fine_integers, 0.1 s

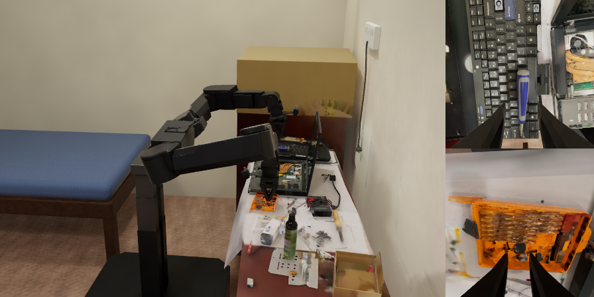R 478 -56 36, -2 0 -100, 3 100 0, 24. L 523 441 130, 28 -1 -96, -15 -99 -4, 37. Base. Camera 497 -1646 807, -11 93 -34, 99 12 0
47822,-5644,3583,-434,-31228,59,2409,52318,44109,13030,-30861,2464,-4468,3724,0,0,0

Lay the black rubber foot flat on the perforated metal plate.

48139,-5266,3643,-404,-31279,-78,2511,52322,44111,13034,-30858,2464,-4467,3765,0,0,0
